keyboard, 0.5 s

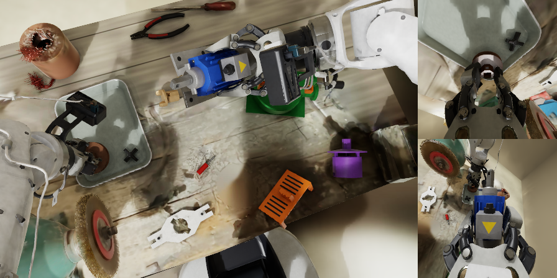R 28 431 204, -94 29 -16, -29 -48 83, 65. L -236 642 95, 8 99 15, 88 0 -48, 27. Camera 703, 4 98 21, 100 -4 0

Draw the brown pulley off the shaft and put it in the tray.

R> x41 L> a1 f16 x27
